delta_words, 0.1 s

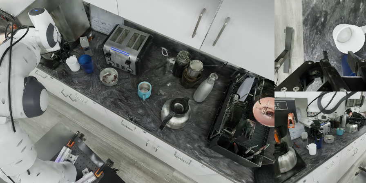R -444 865 662, -2 100 1, 50 0 87, 40. Camera 1021, 0 89 45, 100 0 0

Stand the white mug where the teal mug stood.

R left 4 down 5 away 14 tipright 1 open 1
